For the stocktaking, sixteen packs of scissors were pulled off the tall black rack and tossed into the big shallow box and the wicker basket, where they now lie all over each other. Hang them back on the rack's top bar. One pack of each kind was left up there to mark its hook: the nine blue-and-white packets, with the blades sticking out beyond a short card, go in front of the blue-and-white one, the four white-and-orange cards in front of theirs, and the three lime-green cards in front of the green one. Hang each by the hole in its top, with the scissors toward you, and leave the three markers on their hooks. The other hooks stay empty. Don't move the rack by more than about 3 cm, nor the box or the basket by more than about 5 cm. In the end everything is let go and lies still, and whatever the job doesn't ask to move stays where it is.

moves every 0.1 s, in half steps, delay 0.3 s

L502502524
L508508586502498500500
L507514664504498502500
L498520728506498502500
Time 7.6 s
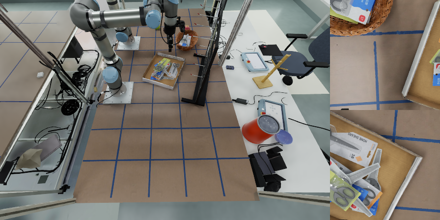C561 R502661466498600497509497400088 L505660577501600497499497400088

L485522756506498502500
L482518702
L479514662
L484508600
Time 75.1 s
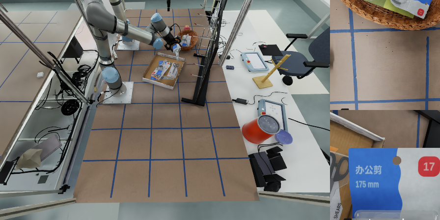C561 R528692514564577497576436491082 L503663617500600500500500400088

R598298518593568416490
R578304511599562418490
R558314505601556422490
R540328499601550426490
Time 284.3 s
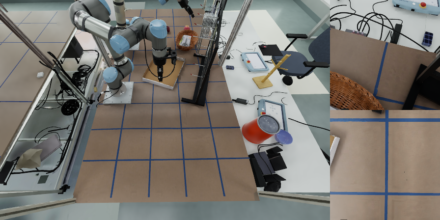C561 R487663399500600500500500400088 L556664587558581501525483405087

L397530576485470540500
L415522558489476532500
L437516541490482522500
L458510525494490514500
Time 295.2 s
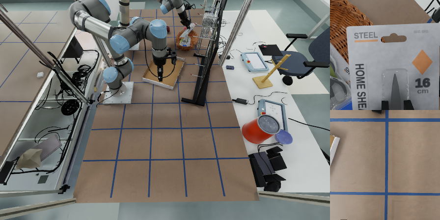C561 R487663399500600500500500400088 L557693593555583493553458426016

L495418440519534450490
L495418438521534450490
L495416438523532450490
L495416438523530448490
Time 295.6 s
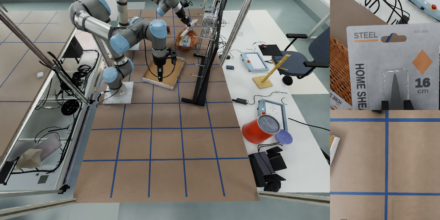C561 R487663399500600500500500400088 L556683586570571488532455417016

L493416438525528448490
L493416440525526448490
L495418440525522450490
L497420440525520452490
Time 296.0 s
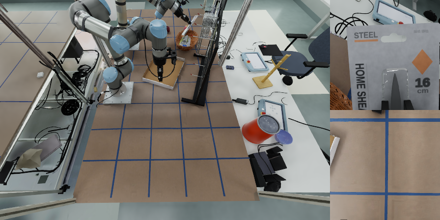C561 R487663399500600500500500400088 L556673579581556484511458410016

L499422438525518454490
L501422440525516456490
L501422438523514458490
L505420438523510460490
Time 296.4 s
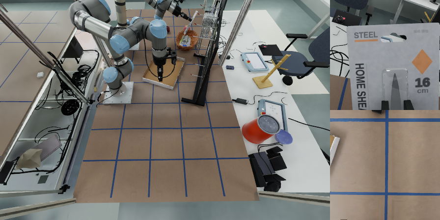C561 R487663399500600500500500400088 L556662571590539481494468406016

L507420438521508464490
L509420438519508466490
L511422438517506468490
L511422438517506470490
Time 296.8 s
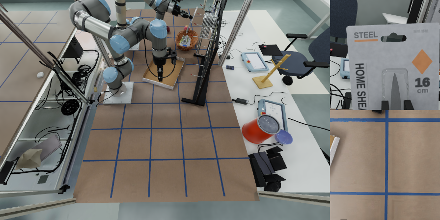C561 R487663399500600500500500400088 L556653564595525479484479403016

L513422438516504472490
L515424438516504474490
L515424438514502476490
L517424438514502478490
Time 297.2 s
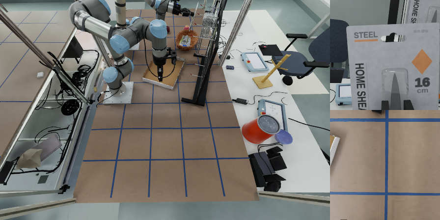C561 R487663399500600500500500400088 L557643557597514478479489403016

L517424438512502480490
L519426440512502480490
L515444454508500486490
L511462468506500490490
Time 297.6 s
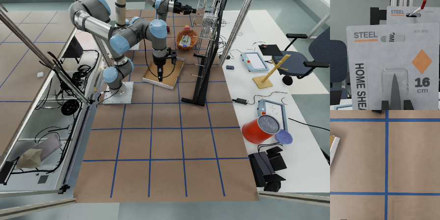C561 R487663399500600500500500400088 L559634549597506478478497403016

L506480482504500494490
L504490490
L502496494
hold
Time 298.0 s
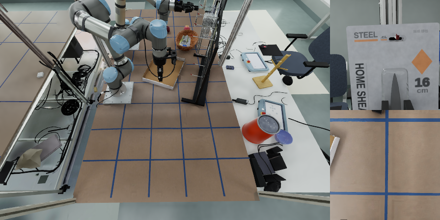C561 R487663399500600500500500400088 L561627544597501477477501403016

hold
hold
hold
hold
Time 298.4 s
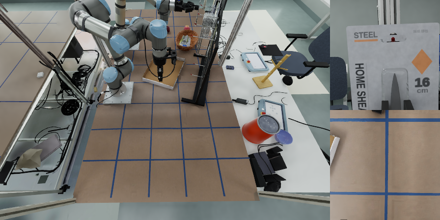C561 R487663399500600500500500400088 L561627544597500477477502403016

hold
L508502500
L516504496
L522504494
L524502494
L524506494
L524508494
L522510494
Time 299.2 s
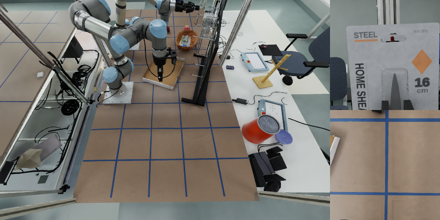C561 R487663399500600500500500400088 L563627543597500477477502403016

L522510494
L522508494
L524506494500502500490
L530504491500504500490
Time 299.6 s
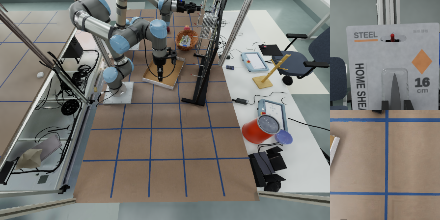C561 R487663399500600500500500400088 L565628542597500477477502403016

L534504489500506502490
L538502489500508502490
L536502491500506502490
L536502491500506500490
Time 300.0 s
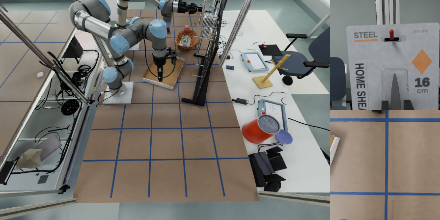C561 R487663399500600500500500400088 L568629541597500476476502403016

L532502493
L530502493500504500490
L528502494
L526502496500504500490
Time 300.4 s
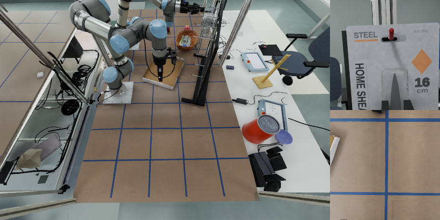C561 R487663399500600500500500400088 L573629540596500474474502404016

L524502496
L520500498
L518500498
L516500498
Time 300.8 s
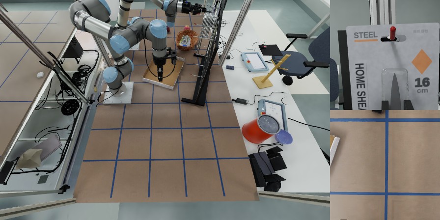C561 R487663399500600500500500400088 L576629539596500472472502404016

L516502498
L514502498
L514502498
L512502498
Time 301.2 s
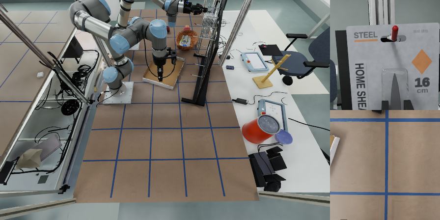C561 R487663399500600500500500400088 L578629538596500472472502404016

L510500498
L510500498
L510500498
L510500498
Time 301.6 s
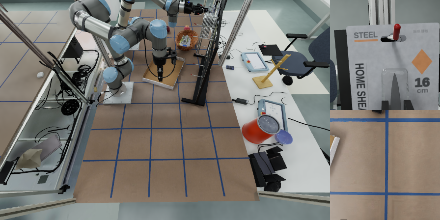C561 R487663399500600500500500400088 L579629538596500472472502404016

L508502498
L508502498
L508502498
L508502498
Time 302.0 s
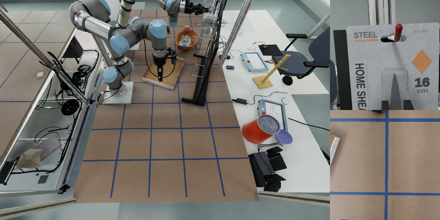C561 R487663399500600500500500400088 L580629538596500472472502404016

L508500498
L508500498
L506500498
L506500498
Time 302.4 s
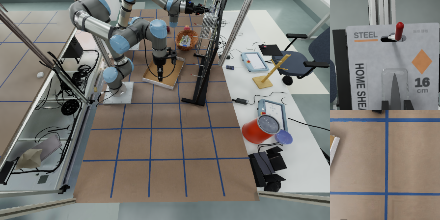C561 R487663399500600500500500400088 L581629537596500472472502404016

L504502500
hold
hold
hold
